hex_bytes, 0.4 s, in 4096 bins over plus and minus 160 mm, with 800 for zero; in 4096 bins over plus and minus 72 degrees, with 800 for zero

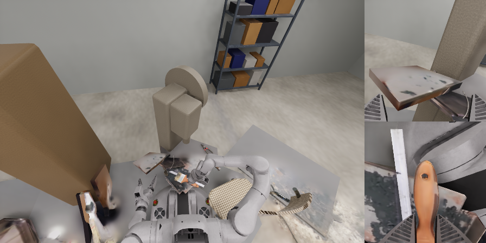R 92 1208 449, -23 97 11, -45 -1 -89, 28. L -219 1096 429, -2 37 93, 95 -28 13, 119. Camera 1273, 2 74 68, 100 -3 0

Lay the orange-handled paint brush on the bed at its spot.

75A32C81988F7FBA08FFF800800800800800800025
